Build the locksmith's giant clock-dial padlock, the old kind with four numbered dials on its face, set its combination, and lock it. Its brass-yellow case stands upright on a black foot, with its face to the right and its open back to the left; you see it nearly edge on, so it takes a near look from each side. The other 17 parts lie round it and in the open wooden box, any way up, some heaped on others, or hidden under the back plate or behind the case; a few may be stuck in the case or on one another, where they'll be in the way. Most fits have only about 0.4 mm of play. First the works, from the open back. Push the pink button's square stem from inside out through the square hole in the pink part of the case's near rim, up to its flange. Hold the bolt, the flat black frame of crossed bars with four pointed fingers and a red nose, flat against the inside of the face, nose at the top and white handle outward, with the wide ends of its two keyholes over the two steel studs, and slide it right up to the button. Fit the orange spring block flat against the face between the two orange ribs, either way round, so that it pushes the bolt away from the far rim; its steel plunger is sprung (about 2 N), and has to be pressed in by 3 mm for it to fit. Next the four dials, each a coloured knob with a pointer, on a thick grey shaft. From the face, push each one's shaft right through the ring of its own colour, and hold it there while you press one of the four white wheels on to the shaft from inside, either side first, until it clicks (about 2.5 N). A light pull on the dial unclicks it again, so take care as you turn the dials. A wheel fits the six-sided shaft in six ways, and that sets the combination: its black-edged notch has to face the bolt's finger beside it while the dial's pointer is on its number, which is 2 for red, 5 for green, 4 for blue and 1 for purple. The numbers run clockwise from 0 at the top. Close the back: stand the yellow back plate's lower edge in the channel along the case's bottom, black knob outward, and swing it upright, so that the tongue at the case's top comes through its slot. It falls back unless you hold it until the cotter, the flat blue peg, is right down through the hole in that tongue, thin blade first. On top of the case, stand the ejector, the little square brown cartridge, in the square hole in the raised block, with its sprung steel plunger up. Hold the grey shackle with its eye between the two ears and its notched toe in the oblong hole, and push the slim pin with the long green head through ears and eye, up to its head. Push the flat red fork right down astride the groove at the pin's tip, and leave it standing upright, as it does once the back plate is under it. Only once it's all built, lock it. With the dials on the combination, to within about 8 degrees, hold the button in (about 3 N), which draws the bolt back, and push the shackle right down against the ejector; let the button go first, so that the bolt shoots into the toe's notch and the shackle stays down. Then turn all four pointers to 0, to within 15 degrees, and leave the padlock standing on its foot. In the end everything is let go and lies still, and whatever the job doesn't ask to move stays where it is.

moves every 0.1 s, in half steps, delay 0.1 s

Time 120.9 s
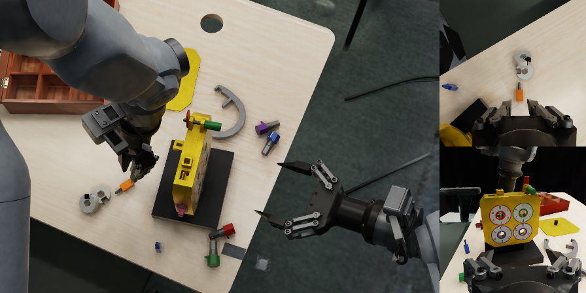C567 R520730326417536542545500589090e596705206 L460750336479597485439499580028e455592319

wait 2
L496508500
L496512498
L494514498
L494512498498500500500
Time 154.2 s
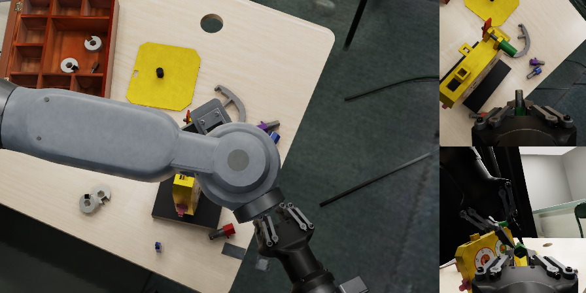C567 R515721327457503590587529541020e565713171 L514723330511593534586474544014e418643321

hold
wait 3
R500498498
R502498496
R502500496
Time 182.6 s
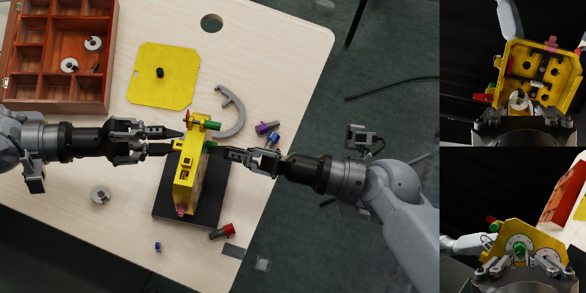C567 R497725340403499523509589545018e596688247 L487724343600508504493596472033e380651289

L510500498
L510500498
L512498497
L512498495e504492510
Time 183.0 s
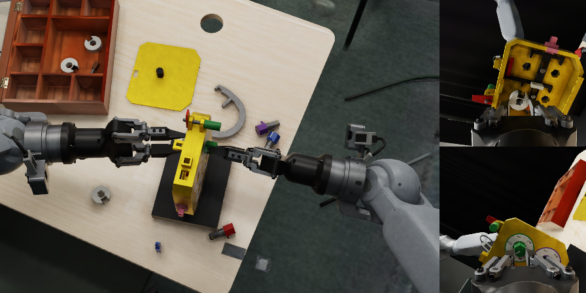C567 R497725340403499523509589545018e596688247 L489724343600508504493596472033e380651289

L514498493e504490510
L512498493
L512496493
L500500500
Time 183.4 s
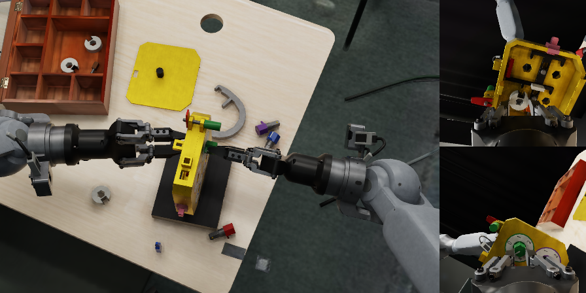C567 R497725340403499523509589545018e596688247 L490724342600508505493596473033e381650290

hold
hold
hold
hold
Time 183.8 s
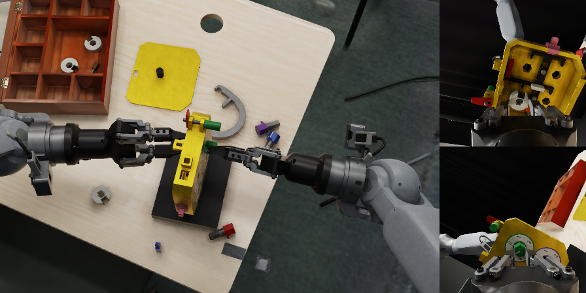C567 R497725340403499523509589546018e596688247 L490724342600508504493596472033e381650290

L506500498
L510500498
L512500497500500502490
L500500500500500500490
L500500500
hold
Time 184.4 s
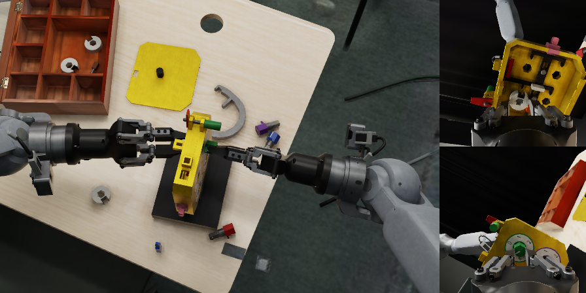C567 R497725340403499523510588546018e596688247 L490724342600508504493596473033e381650290

hold
hold
L500500500500500500514
L500500500500500500507
L500500500500500500505
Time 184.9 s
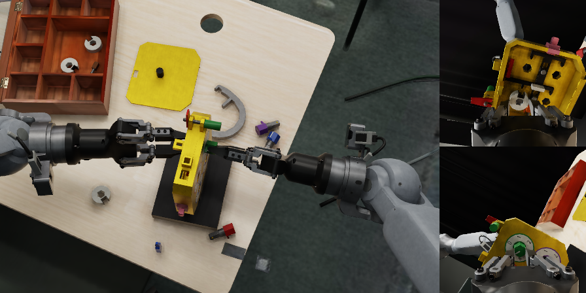C567 R497725340403499523510588546018e596688247 L490724342600508504493596473037e381650290

hold
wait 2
L494500500
L490500500
L486502501
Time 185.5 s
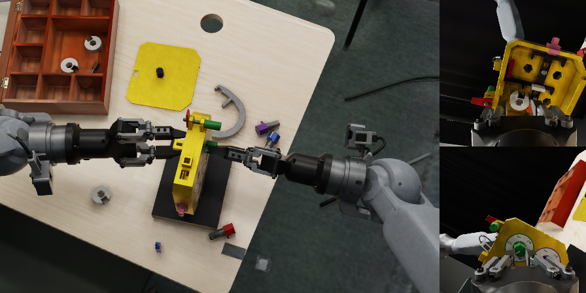C567 R497725340403499523510588546018e596688247 L490724342600508504494596472040e381650290

L486502501498500502500
Re507484512 L488502501
Re507480514 L492502502
L496502502
